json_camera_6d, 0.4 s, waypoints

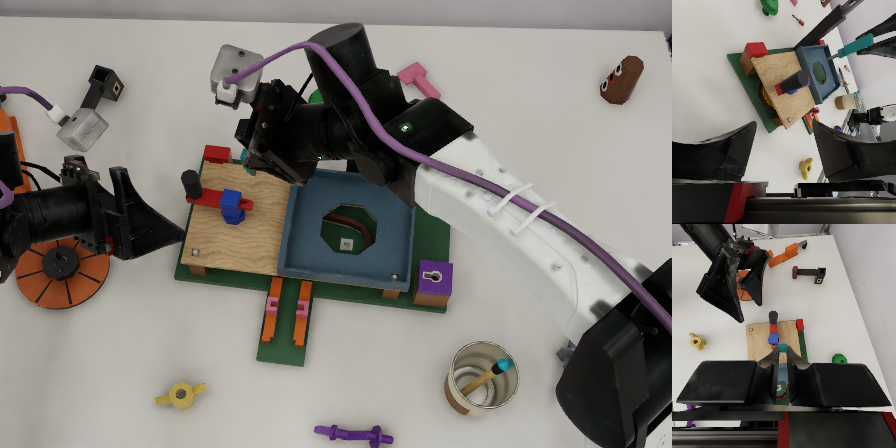R -95 -77 776, -83 -1 56, 25 -90 35, 12. L -220 -1 838, 75 -21 62, 66 17 -73, 91. Camera 863, 4 -44 -90
{"right": {"position": [-0.095, -0.077, 0.776], "rotation": [-0.504, -0.427, -0.751, 0.251, -0.904, 0.345], "gripper": 0.012}, "left": {"position": [-0.220, -0.001, 0.838], "rotation": [-0.047, -0.963, -0.265, 0.657, 0.170, -0.735], "gripper": 0.091}}

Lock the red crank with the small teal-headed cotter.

{"right": {"position": [-0.104, -0.062, 0.786], "rotation": [-0.453, -0.471, -0.757, 0.193, -0.881, 0.432], "gripper": 0.000}, "left": {"position": [-0.220, -0.001, 0.838], "rotation": [-0.048, -0.966, -0.255, 0.657, 0.162, -0.737], "gripper": 0.091}}
